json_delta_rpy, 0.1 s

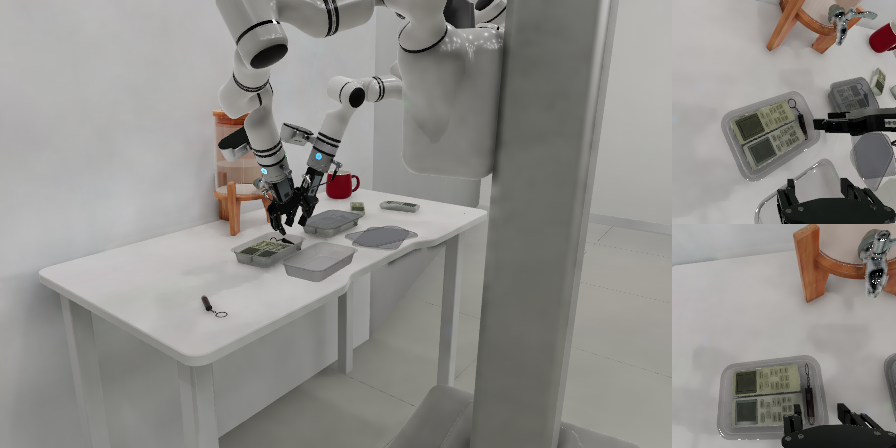R 364 53 73, 30 22 -93, 3 -97 -23, 48. L 294 153 109, 11 -50 -86, -36 -82 44, 62. Camera -394 1014 425, 53 -80 -28, -83 -56 0

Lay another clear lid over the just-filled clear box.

{"right": {"position": {"x": -17.0, "y": -24.0, "z": -2.4}, "rotation": {"roll": -0.6, "pitch": 0.9, "yaw": -1.7}, "grip": 1.00}, "left": {"grip": 1.00}}
